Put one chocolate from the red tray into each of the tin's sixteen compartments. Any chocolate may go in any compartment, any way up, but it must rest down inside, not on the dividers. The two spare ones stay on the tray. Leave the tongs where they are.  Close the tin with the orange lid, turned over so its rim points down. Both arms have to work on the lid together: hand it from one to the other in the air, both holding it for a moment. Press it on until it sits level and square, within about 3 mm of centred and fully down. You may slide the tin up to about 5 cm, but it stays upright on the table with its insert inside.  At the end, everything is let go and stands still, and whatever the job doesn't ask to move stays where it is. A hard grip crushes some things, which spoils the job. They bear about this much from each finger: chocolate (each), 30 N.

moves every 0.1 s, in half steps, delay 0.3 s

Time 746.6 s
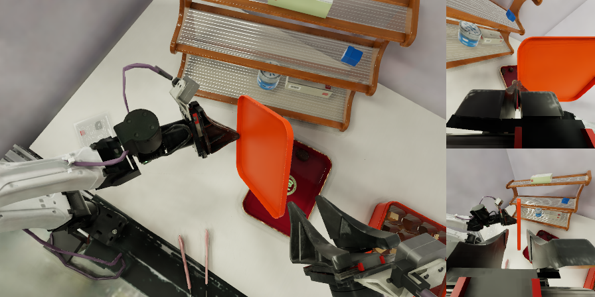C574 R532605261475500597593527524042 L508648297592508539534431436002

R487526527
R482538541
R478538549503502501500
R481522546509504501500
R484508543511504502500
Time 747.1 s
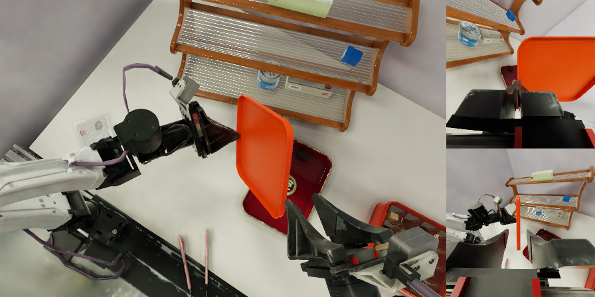C574 R531609263474503596593528524042 L508648297592509539534431436002

R488488530516504502500
R492478524518504502500
R495476515516504502500
R497474510514504503500
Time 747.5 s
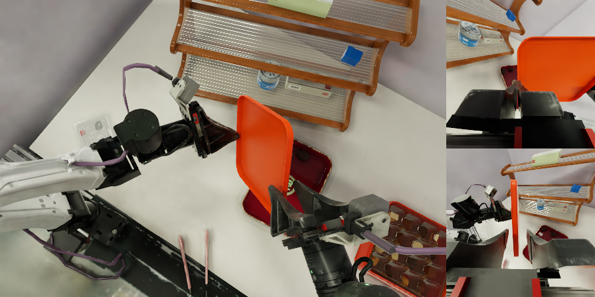C574 R527620270473509596593528523042 L508648297592509539534431436002

R498474507511502502500
R500476504510502503500
R499480503507502502500
R499480503507502502500
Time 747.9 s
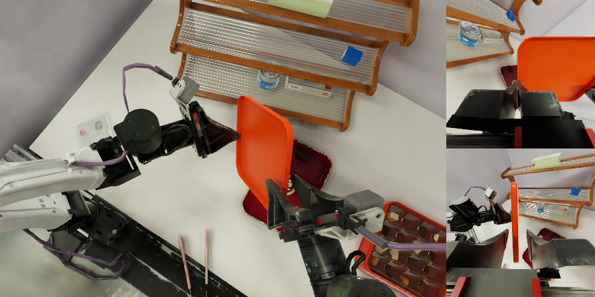C574 R527620272474506596593528523042 L508648297592509539534431436002

R499482503507500502500
R499484503505500502500
R498488501
R500494500
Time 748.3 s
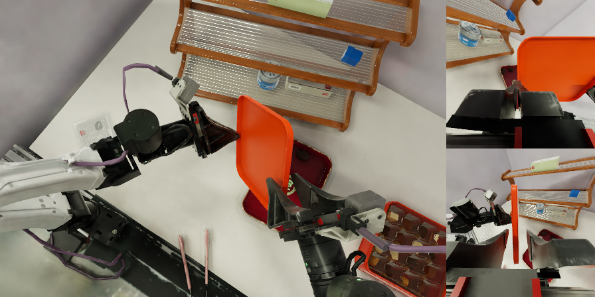C574 R527619273475504597593528523042 L508648297592509539534431436002

R500496500
R500496500
hold
hold
